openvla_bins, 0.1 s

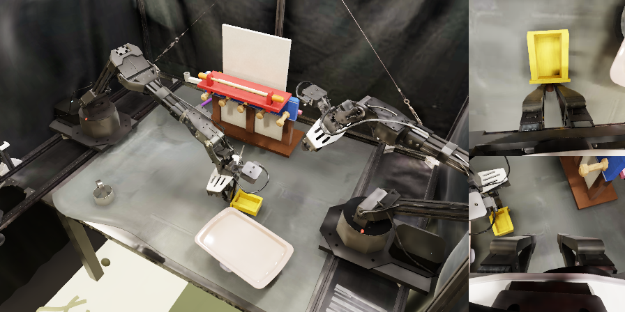R 196 -32 983, -39 32 86, 71 -49 50, 29. L -12 125 1104, 21 77 60, -40 63 -67, 14. Camera 855, 0 -74 -68

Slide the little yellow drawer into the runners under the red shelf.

128 128 128 128 128 128 124 128 123 123 129 126 128 0
